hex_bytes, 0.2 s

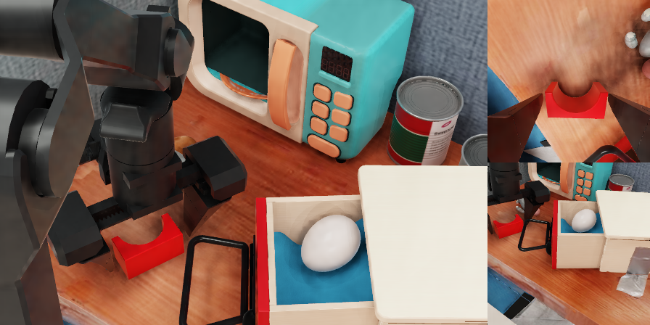R -92 575 423, -4 100 0, 86 4 51, 83. Camera 591, 0 73 68, 100 0 0

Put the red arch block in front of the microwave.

7FF7F48207F07FF812803
